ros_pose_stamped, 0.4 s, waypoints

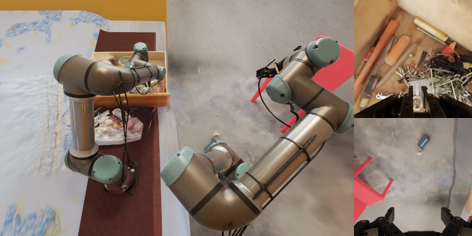R 373 -368 447, 51 -2 -86, 0 100 -3, 88. L 643 245 32, 0 0 -100, -61 79 0, 18. Camera -199 13 1032, 51 1 -86, 5 -100 2
right_pose: {position: {x: 0.3734, y: -0.3678, z: 0.4470}, orientation: {x: -0.004, y: 0.964, z: -0.014, w: 0.266}}
right_gripper: {position: 0.0876}
left_pose: {position: {x: 0.6432, y: 0.2448, z: 0.0323}, orientation: {x: 0.325, y: -0.946, z: 0.000, w: 0.000}}
left_gripper: {position: 0.0182}

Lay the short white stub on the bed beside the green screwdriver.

left_pose: {position: {x: 0.6420, y: 0.2452, z: 0.0197}, orientation: {x: 0.325, y: -0.946, z: -0.001, w: 0.001}}
left_gripper: {position: 0.0180}
